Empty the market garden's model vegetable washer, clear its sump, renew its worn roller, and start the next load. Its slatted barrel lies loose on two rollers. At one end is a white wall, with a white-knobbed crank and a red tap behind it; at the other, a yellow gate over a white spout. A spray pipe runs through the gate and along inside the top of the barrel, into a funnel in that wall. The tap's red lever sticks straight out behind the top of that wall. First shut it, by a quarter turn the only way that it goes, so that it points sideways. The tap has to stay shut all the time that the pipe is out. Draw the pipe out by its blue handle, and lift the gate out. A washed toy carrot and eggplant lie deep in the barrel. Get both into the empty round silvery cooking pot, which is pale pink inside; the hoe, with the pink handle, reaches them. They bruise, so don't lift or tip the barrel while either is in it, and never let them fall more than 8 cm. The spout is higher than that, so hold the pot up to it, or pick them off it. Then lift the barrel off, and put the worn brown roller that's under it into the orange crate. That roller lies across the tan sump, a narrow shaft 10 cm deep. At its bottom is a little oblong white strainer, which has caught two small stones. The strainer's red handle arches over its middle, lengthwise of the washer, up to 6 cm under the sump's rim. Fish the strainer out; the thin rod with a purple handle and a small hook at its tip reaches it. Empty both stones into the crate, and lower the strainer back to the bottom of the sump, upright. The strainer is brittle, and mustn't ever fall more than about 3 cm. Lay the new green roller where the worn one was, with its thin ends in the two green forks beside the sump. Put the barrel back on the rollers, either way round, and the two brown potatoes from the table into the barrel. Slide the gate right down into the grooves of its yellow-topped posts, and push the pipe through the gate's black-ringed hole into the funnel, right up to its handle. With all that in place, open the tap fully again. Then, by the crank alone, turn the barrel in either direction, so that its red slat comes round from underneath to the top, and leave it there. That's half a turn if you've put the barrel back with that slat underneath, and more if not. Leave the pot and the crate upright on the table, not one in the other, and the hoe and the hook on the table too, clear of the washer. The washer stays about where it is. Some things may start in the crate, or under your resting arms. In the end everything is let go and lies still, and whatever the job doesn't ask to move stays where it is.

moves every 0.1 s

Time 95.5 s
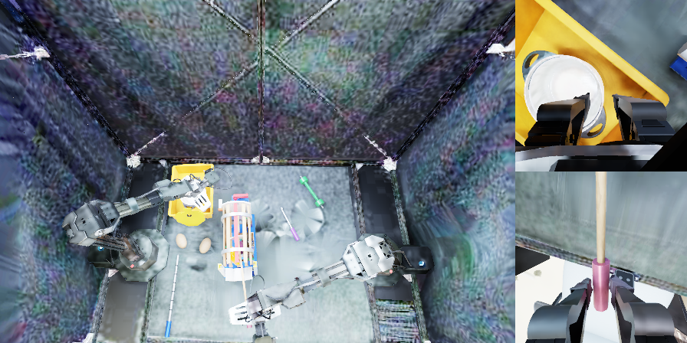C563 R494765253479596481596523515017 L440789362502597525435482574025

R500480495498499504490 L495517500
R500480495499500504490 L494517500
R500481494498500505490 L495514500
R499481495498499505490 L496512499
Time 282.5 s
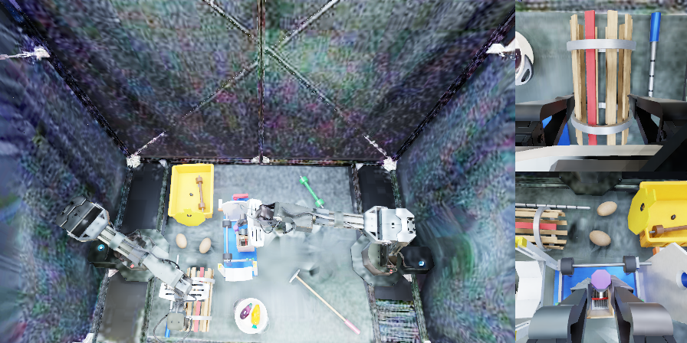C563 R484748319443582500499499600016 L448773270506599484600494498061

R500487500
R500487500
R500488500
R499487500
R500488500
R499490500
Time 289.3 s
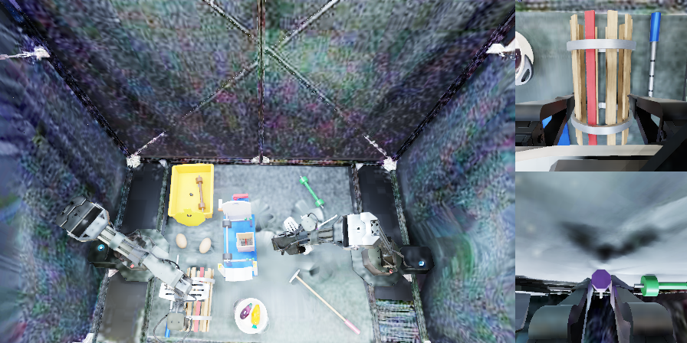C563 R558802333568561540450498587016 L448773270506599484600494498061

R503500501
R502500501
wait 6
R502504500
R501508501
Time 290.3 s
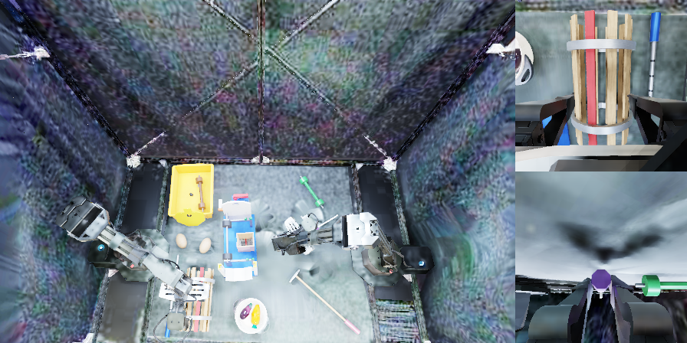C563 R559802333569560541450498587016 L448773270506599484600494498061

R501510501
R501508501
R500508501
R500509500
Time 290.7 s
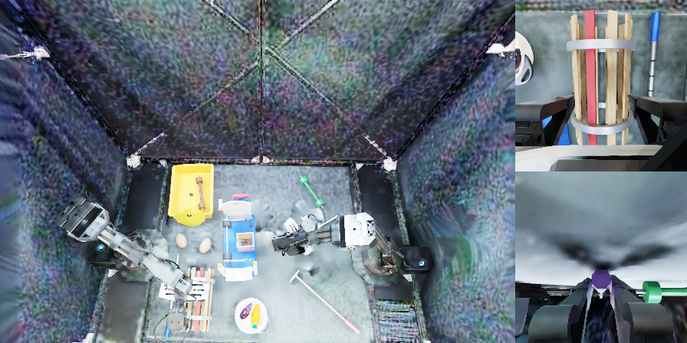C563 R559805333569560541450498587016 L448773270506599484600494498061

R500509500
R500508500
R500505501
R500505501
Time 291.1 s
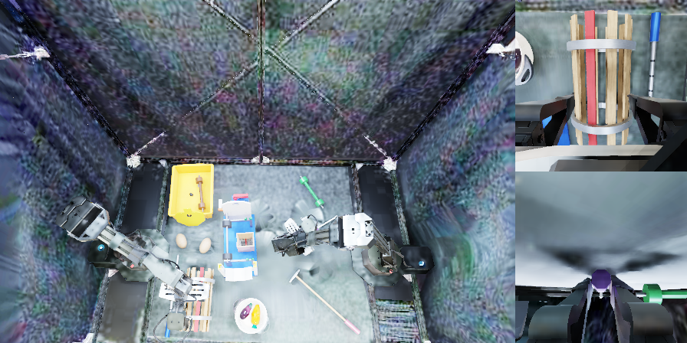C563 R560806333569559541450498587016 L448773270506599484600494498061

R500505501
R500505500
R500505500
R500505500
R500505500
R500505500
R500505500499500501519
R500505500499500501519
R500505500499500501516
R499505500
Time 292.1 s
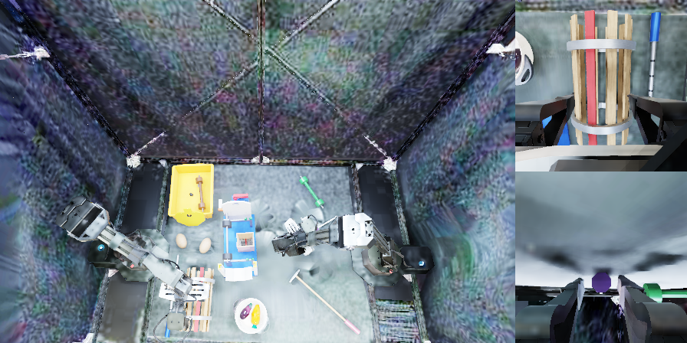C563 R560806333569559542450497587033 L448773270506599484600494498061

R499504500
R499505500
R499505500
R499505500
R499505500
R499492500
R499479500
R499465503496498502500
R499456506495495503500
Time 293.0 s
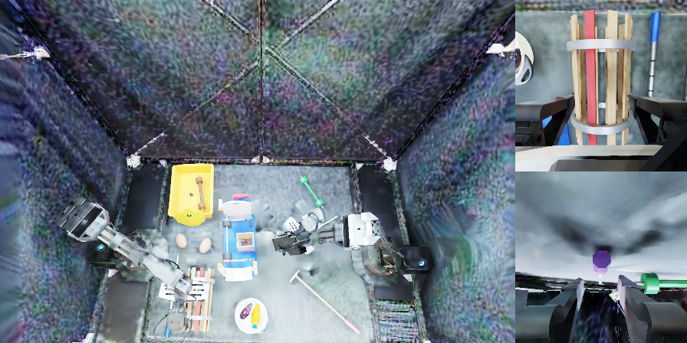C563 R559799333568560542448500585034 L448773270506599484600494498061

R500464513492490504500
R500473519489486505500
R500481523488484505500
R498484524488483506500
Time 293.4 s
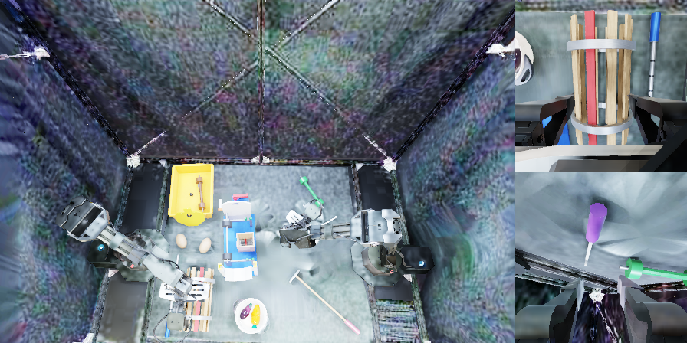C563 R560790339558568544434509574034 L448773270506599484600494498061

R499487524488482506500
R499488524489482507500
R499489524489482507500
R498489524489482507500
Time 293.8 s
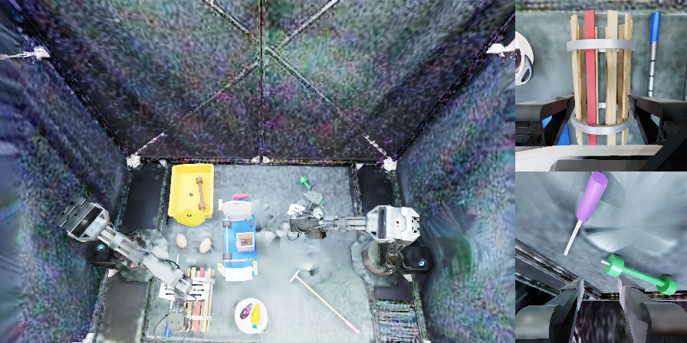C563 R560787346544578544418515555034 L448773270506599484600494498061

R498490523490482506500
R499491524491481506500
R498492524491481507500
R498491524491481507500
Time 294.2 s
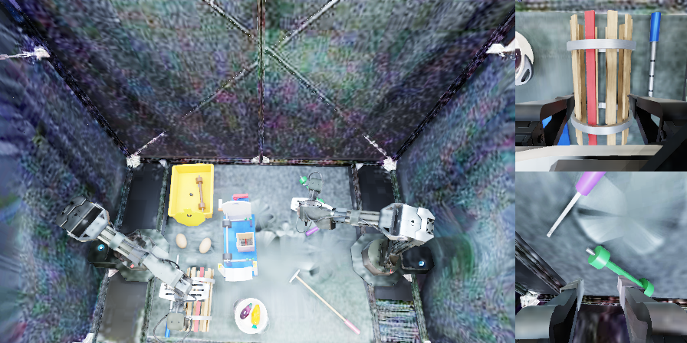C563 R561784353530585542407517531034 L448773270506599484600494498061

R499492523492481507500
R499492523492481507500
R499492523493480507500
R498492523493480507500
